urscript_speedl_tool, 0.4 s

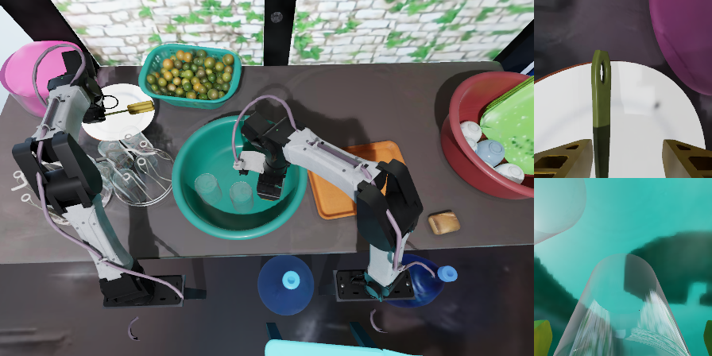R 13 736 310, -10 100 3, 18 -1 98, 82. L -542 715 531, -53 79 31, -23 -48 84, 38. Camera 823, 0 92 39, 100 0 0

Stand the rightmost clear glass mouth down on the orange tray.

speedl(in_tool([0.001, 0.002, 0.002, -0.01, 0.01, 0.00]), a=5) # right
rq_move(35) # right
speedl(in_tool([-0.007, -0.005, 0.033, -0.01, 0.01, 0.00]), a=5) # left
rq_move(152) # left
